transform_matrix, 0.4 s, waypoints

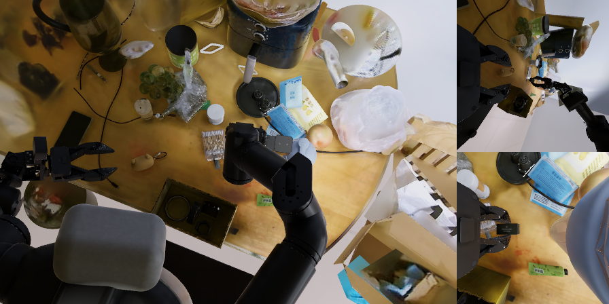R 469 -93 17, 0 0 -100, -97 -25 0, 32. L 305 233 127, 50 -78 -37, -80 -58 14, 49. Camera 131 -184 1410, 24 9 -97, 37 -93 0
right matrix: 0.255 -0.967 0.005 0.469 -0.967 -0.255 -0.003 -0.093 0.005 -0.004 -1.000 0.017; gripper: 0.032
left matrix: 0.324 -0.805 0.498 0.305 -0.228 -0.577 -0.784 0.233 0.918 0.140 -0.370 0.127; gripper: 0.049

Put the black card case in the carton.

right matrix: 0.260 -0.966 0.006 0.463 -0.966 -0.260 -0.004 -0.091 0.005 -0.004 -1.000 0.061; gripper: 0.000
left matrix: 0.326 -0.803 0.499 0.305 -0.228 -0.579 -0.783 0.233 0.918 0.142 -0.371 0.127; gripper: 0.050
